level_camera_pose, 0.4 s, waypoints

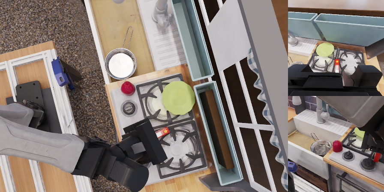R 17 838 -54, 69 63 35, 44 2 -90, 52. Camera 894, 0 100 6, 100 0 0
R504710236569563535544502410052

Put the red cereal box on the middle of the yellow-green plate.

R507714237571562534542501409053
